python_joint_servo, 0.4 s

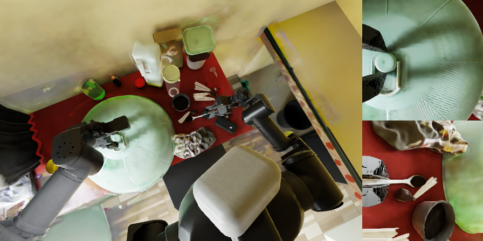R joints 5 -29 8 -117 18 28 78, 355 -133 16, 12 67 -73, 99 -17 0, 8. L joints 54 108 52 -128 18 49 -70, 389 316 178, 0 -3 -100, -100 6 0, 37. Camera 207 68 958, 18 -8 -98, -40 -92 0
right.servo_j([0.087, -0.506, 0.137, -2.045, 0.321, 0.489, 1.356])
right.gripper.move(0.008)
left.servo_j([0.948, 1.893, 0.912, -2.227, 0.316, 0.858, -1.226])
left.gripper.move(0.037)

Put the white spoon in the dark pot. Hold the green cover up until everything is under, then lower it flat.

right.servo_j([0.096, -0.507, 0.135, -2.066, 0.324, 0.502, 1.358])
right.gripper.move(0.000)
left.servo_j([0.950, 1.894, 0.911, -2.224, 0.320, 0.855, -1.230])
left.gripper.move(0.000)
